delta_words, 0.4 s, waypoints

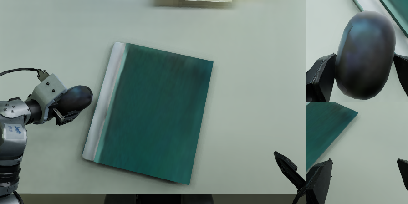R 284 520 19, -35 60 72, 92 9 38, 80. L -214 632 136, 43 82 36, 67 -2 -75, 68. Camera 702, 0 98 21, 100 0 0

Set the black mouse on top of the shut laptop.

L right 156 up 4 near 15 tipaway 1 cw 28 close 6
